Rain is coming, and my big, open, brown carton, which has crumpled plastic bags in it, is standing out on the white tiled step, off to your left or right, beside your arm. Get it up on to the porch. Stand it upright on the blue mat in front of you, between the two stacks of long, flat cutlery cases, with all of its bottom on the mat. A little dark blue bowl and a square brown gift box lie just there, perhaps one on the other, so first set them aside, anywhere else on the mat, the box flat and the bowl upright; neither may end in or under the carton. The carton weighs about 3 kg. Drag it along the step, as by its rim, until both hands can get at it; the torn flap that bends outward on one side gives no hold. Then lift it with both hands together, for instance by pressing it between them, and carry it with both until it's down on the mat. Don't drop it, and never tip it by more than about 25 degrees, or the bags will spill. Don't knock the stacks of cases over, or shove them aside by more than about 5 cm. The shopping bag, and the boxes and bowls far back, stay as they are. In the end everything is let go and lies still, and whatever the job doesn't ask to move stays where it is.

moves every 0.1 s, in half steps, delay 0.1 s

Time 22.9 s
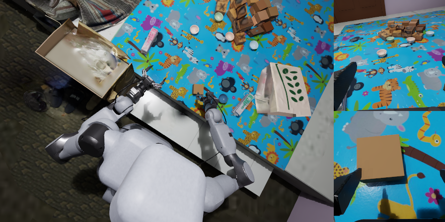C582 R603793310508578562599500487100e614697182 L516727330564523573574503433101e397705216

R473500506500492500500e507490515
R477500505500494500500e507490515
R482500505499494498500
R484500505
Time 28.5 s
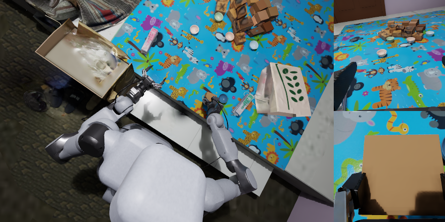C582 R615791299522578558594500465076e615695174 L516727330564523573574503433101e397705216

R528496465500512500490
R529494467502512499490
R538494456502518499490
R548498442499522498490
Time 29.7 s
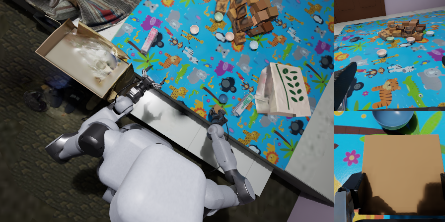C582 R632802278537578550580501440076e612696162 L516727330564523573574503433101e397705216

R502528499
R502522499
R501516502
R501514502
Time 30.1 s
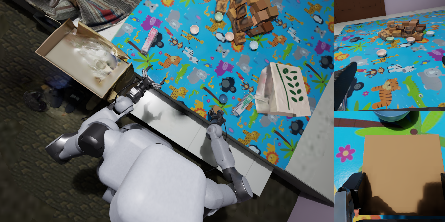C582 R633807277537578550580500440076e611699163 L516727330564523573574503433101e397705216

R500516500
R500516500
R500516500
R501508502500500500525
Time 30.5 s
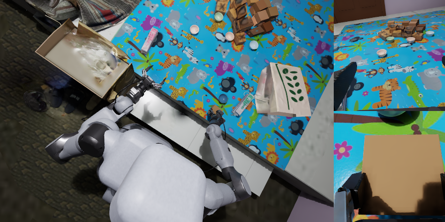C582 R632810277537578550580500440076e610700164 L516727330564523573574503433101e397705216

R500502500500500500525
R501500502500500500518
R501500502500500500505
hold
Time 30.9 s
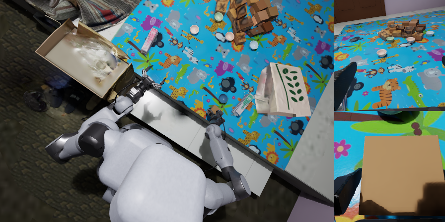C582 R633811277537578550580500440099e610700164 L516727330564523573574503433101e397704216

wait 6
R495482496 L487498501497498502491
R492464491 L473496503493498504491
R489442486 L457488504490496507477
R487430484 L448486505488494508482
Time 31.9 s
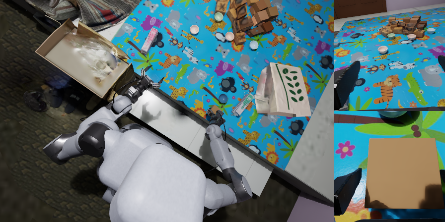C582 R631806276537578550580500440099e611698162 L512727331563527573575502434091e395703215

R487444492 L462486503494496506488
R486444497502496499500 L464490504494496506481
R483436496500494500500 L457494504492496505484
R490436499502494499500 L460490504493498504489
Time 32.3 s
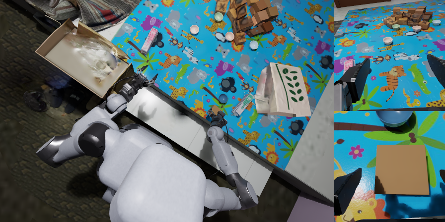C582 R628794273536579550581500441099e614691157 L502726332559536573578500437063e391697213

R489434509503492498487e506476477 L460496504494498506493
R488430510502490499487e506476477 L460498504494498506495
R487422513503490498490 L457500504493496504500
R487422513503488498487 L457500504496496505495
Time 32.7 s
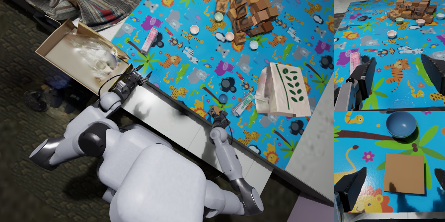C582 R626780275533578553585500447087e617685153 L494726332556541572579500438057e389693211

R484424515503486501489 L459502503496498505500
R487422520504486500492 L459504503495498503500
R493446514503492498500 L472502504
R492448513503492498489 L472504504497498502500
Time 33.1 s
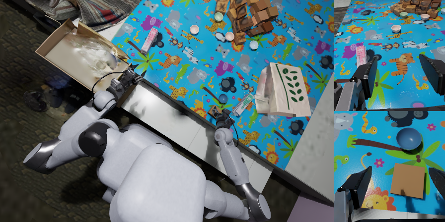C582 R623768277529577557589501454077e619679150 L488726333554544571580500439054e387689208

R489438512502490499490 L464506504495498503500
R489420517503488498493 L456506505496498505500e484470494
R493444514503492498500 L469504503e486476500
R492446513503492498489 L471504502496498505492
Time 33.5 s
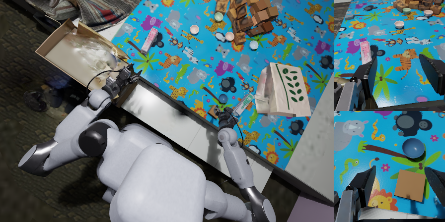C582 R621756280526576560592500461067e620673148 L481727334553547571580500440054e385685207

R486438511502488499489 L464506504495498503492
R488420518503486498492 L458502506495498503495
R494446513503492498500 L469504503
R494448513504492500489 L472504504498498504500
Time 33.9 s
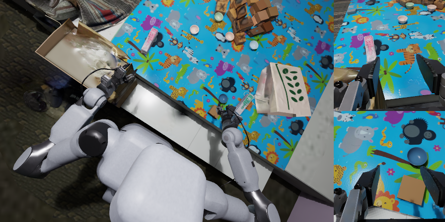C582 R618745282521575563595500468056e622669147 L474727334551551570581500441047e384681206

R489446509503490501490 L469506503497498502500e487474501
R494438513503492498493 L466504503495498503500e485470503
R492450510502492499500 L471504502
R495462508502494499500 L481502503
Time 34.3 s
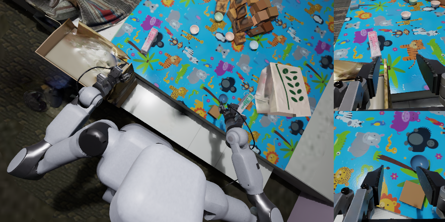C582 R615736284516575564597501474046e622666147 L469728335549553569581499442047e382677205

R500470507502496496494 L484504501498498501494
R496474505502496499494 L486502500498498501494
R496476505502496499496e506478501 L487502501498498501495e490482507
R500478504e507476503 L488502500e488480508
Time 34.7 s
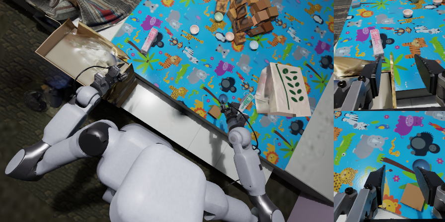C582 R615731285515574565597500477041e622664147 L466728335549554569582499443042e382676205

R497484502 L488504500
R497484502500498500500 L489502502498500501500
R500484500500496500500 L491502501
R501486502 L494500502
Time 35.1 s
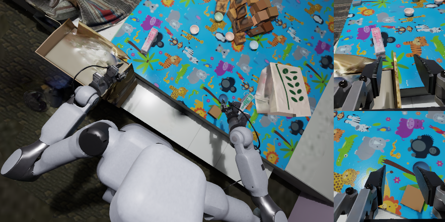C582 R614728285513574566598501479041e623661147 L464729335548555569582499443041e380673205

R504490502 L496502500
R503494501 Le494490506
R503496501 Le494492506
R503496501
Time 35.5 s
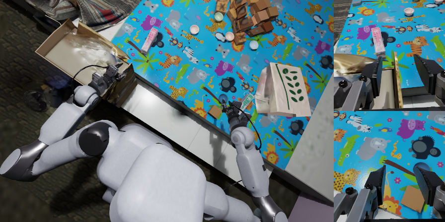C582 R614727286513574566598501479041e623661147 L464729335548555568582499443041e380672206

R503496501
R503496501
hold
hold
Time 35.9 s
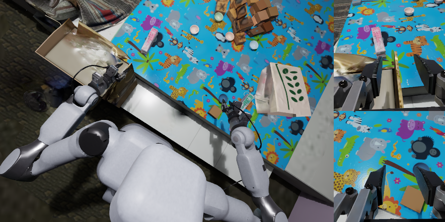C582 R614727286514574566598500479041e623661147 L464729335548555568582499443041e380672206

hold
L500516500
L500534500
L502548499498500501492
L503546498498500501492
L503538498497500499495
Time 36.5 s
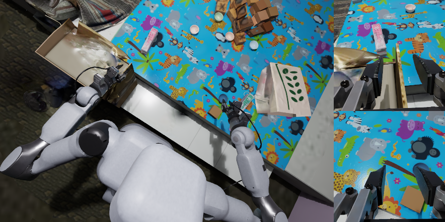C582 R614727286514574566598500479041e623661147 L464736335547555569582500443034e380673207

L503530498
L503520501
L503518501
L503516501
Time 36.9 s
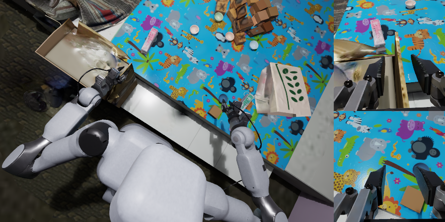C582 R614727286514574566598500479041e623661147 L464741335548556568582499443034e380675208

L503516501
L504516500
L504516500
L503514498
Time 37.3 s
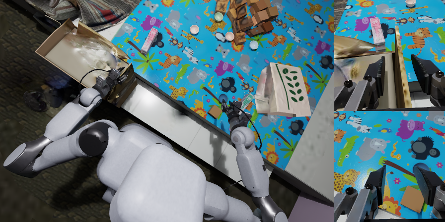C582 R614727286514574566598500479041e623661147 L464744335547556568582499443034e380676209

L503506501502500499466
L503502501502500499466
L502500499500500500478
hold
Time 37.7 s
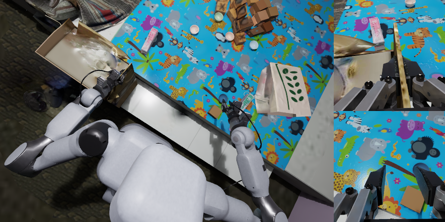C582 R614727286514574566598500479041e623661147 L464745335548555568582499443005e380677209

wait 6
R493498500496492498500 L503498498
R487498501493484497500 L507494496
R481492508492474495500 L515490493
R478492507490468495500 L521484489
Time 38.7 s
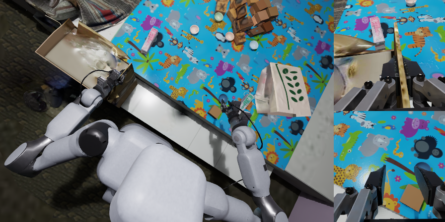C582 R612726286509576564599498488041e624659148 L464745335547556569583500444006e380677209

R477492505487466494500 L537484483
R482494502485464491500e523394547 L551484476
R482492502485462491500e519394555 L564484470501502494494
R481490503482460490500e515398560 L572484468503502493493
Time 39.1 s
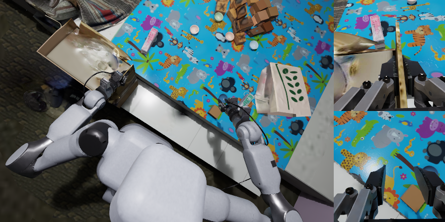C582 R604725287495582558599495516041e628645157 L468745332544557570584502446009e381678208

R488486503483462489500e509410561 L576482467503504493492
R489488505486464490500 L581482464502506492492
R483494504486466493500 L581482464502506492495
R479494504487466494500 L593480456501508490495
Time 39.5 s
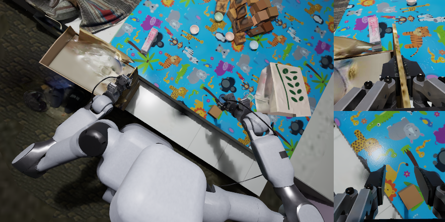C582 R600723288486587547591493541041e630631167 L474745329541556572585504448006e383682208

R480494506487466494500e493436566 L597478454500508488495
R480494506486466493500e486428574 L593476456500508488495
R485494503485466491500 L586476461501506490495
R482494505486468493500 L575478468502504492494
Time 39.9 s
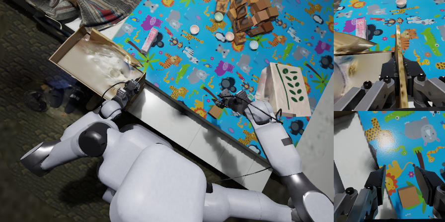C582 R593721288479593531575495566041e627618183 L489744321544555571584502446009e387688208

R480496506488468493500 L573478469502502492492
R477494505488466493500e465440575 L575480465502504492492
R479496504489466490500e462438570 L579480463501504490493
R482496502493466485500 L576480463499504491495
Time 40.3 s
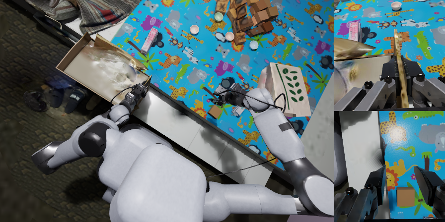C582 R588720289477595519558498581041e623610194 L496744318542554572585503448005e391694208

R477500501499466487500 L584482457499506491500
R471502500503466486500 L583480458501506490500
R479502497502480492500 L556482473499504491495e511520514
R500500500500500500500 L500500500500500500494
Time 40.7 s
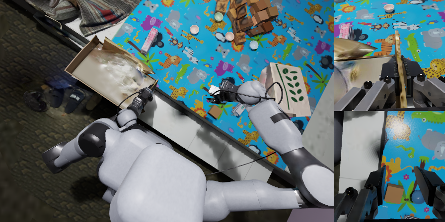C582 R583719290483598514537493593041e619604203 L505743313542554573586504449009e395699208

R500500500500500500500 L500500500500500500492
L493498507502498503494
R496502498 L501498502500498500494
L501498502500500500494
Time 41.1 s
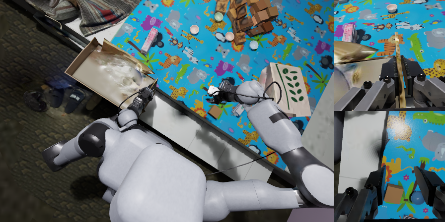C582 R583719290483598514537493593041e618603203 L505743313542554573586503448007e395700209

L501498502
L502498499
R496500500501494497500 L506498498
R490500499502490496500 L509500496
R483500499503484493500 L518498491
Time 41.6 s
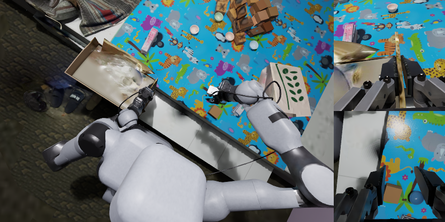C582 R582719290484598514533492594041e618603204 L505743313541554573586504449007e396700209

R478500500503480491500 L526498488
R474500500503478491500 L536496482498504494494e506512513
R476500499503478491500 L546492475499506491494e503512515
R486500500503486493500 L538494478498506494495
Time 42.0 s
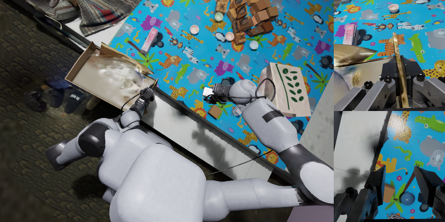C582 R578720290489598515518488598041e616600206 L507743312540553575587505450006e397702210

R488500500502490496500 L541492478497508492495
R490500499502490496500 L541490478499506491495
R487500499502490496500 L538490478499506491494
R490498499501492497500 L531490482498504494494e501508513
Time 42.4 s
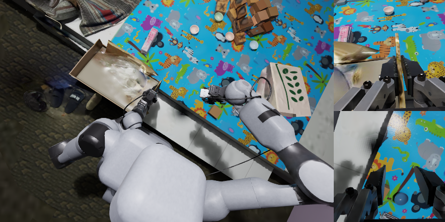C582 R576720290491598516511485598041e614599208 L512742310543552574586503448007e398704211

R493500500501494497500 L528490484498504494493e499506517
R493500500501494497500 L530490483498506494493
R493500500501492497500 L530490483498506494493
R491498501502492496500 L530488483500504493493
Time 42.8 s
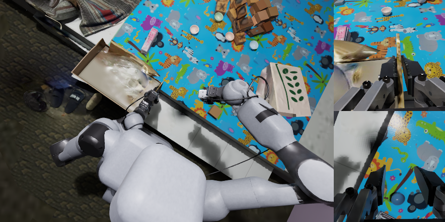C582 R575720291492598516505485599041e613598209 L514742309543553573585502448008e399705213

R493500500 L528488484500504493493
R496500498 L523488488498504494493
L518490491500504496492
L518490491498504494493
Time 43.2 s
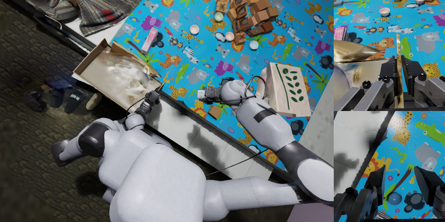C582 R574719290493598516503484599041e613598209 L516742308544552573585502448008e399706213

L516490492498504494493
L516490492500504496493
L515490490
L515490490
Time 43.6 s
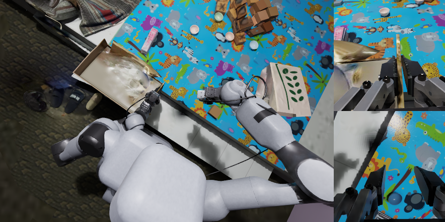C582 R574719290493598516503484599041e613598209 L516742308544552573585501448008e399706213

L516490492
R491502501502496499500 L516496492500504496528
R481504503502492496500 L515502490500504496528
R466506503501486494500 L512504492498502497522
R457508504502482492500 L504504495499500498507
R454510503503480491500 L506484506505502497505
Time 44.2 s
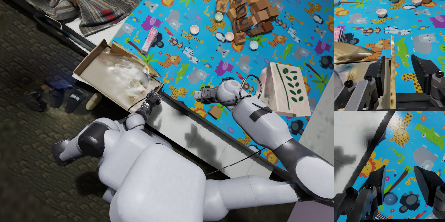C582 R570720291495598517496482598041e611597212 L518742307546551572585499447034e399706213

R454512503503480493500 L508470516508504495500e487498525
R456512502503482493500 L509452528513504491508e481494534
R456510502502484492500 L508438538518504488507
R471506500501490494500 L505460523512504492505
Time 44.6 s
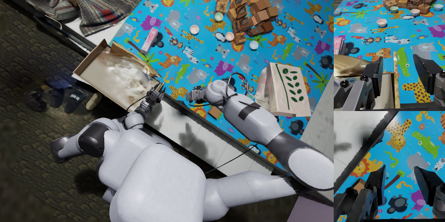C582 R560722292499598520481481596041e606595219 L519733312550542575583499445042e396704217

R475506502502490496500 L478480524
R471508502503488493500 L454484532
R468508499501488494500 L452484533
R471506500501488497500 L450490530
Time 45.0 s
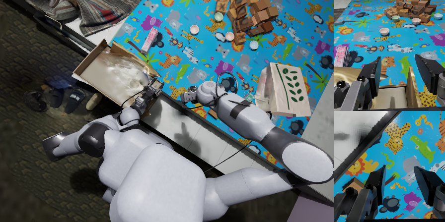C582 R555723293502598521473480594041e602594224 L513730318551540576583499444043e391699220

R473506503502488496500 L441494531498500501500
R469508503501488494500 L432496535
R478506500500492496500e496510517 L456496521
R479504501501492497500e500514514 L456498521500498504500e482468490
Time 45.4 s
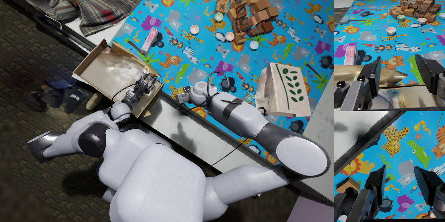C582 R551724294504597523465480591041e599594228 L502729324551541576583499445043e384690220

R474506500502490496500 L445500526497498502500e480460487
R471508500501488494500 L432498535498498504500
R478506500501492497500 L455498522
R481504503501494497500 L455498522
